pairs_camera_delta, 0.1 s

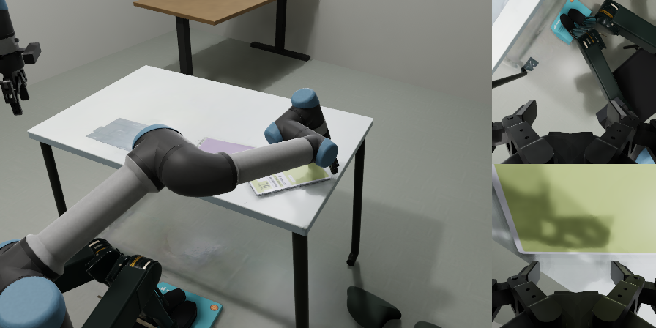R 274 1 1493, 36 67 65, -37 -54 76, 85. L -619 -163 1229, 1 83 56, 20 55 -81, 85. Camera 877, 0 -82 -58

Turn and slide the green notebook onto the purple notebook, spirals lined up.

R: position x=-7 y=+7 z=-2 rotation rx=-0.9 ry=-1.2 rz=+1.7 | L: position x=+0 y=+0 z=+0
